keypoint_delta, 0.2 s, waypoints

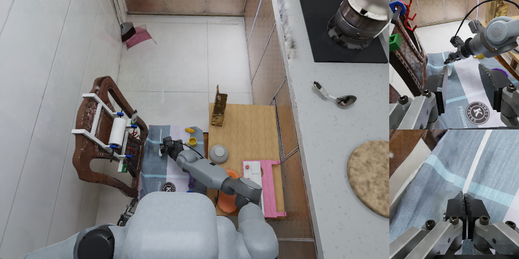R -192 1374 514, -52 69 50, 84 31 44, 5. L -221 1092 165, 24 37 90, 97 0 -26, 34. Camera 1420, 1 91 41, 100 -1 0

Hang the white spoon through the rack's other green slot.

R510485490506500506497493505 L500500500505499499496499501
